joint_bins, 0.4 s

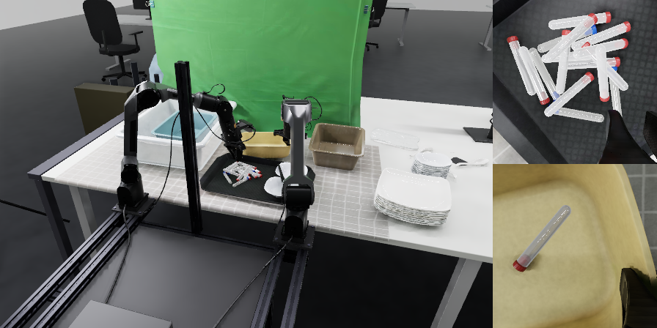R joints 13 123 -94 -7 43 18, 498 -193 57, 38 0 -93, 1 -100 1, 9. L joints -58 102 -77 3 55 -18, 226 -29 119, 15 -18 -97, -64 -77 4, 22. Camera -906 -398 774, 83 24 -50, 28 -96 0

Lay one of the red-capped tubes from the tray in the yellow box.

133 109 159 128 121 163 5 129 134 137 136 102 99 56
